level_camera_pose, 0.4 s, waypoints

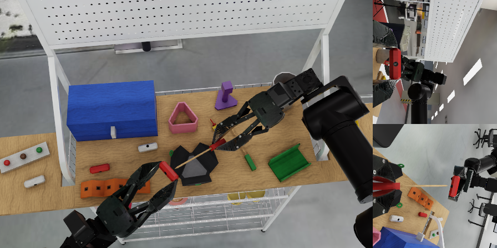R 77 866 365, -78 47 -41, -54 -19 82, 11. L -43 819 275, 74 -20 64, 63 -10 -77, 49. Camera 1100, 0 90 43, 100 0 0
R519717341422547459446481582011 L489705319574480564563490423049

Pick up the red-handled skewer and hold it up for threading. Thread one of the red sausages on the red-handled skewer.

R519716342422548459445481582000 L489705319574480564563490423038
